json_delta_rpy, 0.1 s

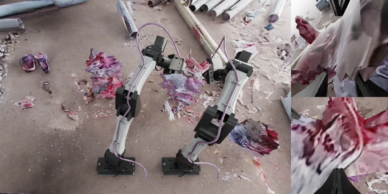R 386 -290 317, 64 35 -69, 39 -92 -12, 0. L 430 -180 309, 1 -88 -48, -79 29 -55, 32. Camera -144 19 915, 55 0 -84, 0 -100 0

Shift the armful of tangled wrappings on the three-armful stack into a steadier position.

{"right": {"position": {"x": -0.3, "y": 0.3, "z": 0.0}, "rotation": {"roll": 0.0, "pitch": -0.2, "yaw": 0.2}}, "left": {"position": {"x": -0.4, "y": 0.9, "z": 0.1}, "rotation": {"roll": 0.1, "pitch": -0.1, "yaw": 0.4}}}
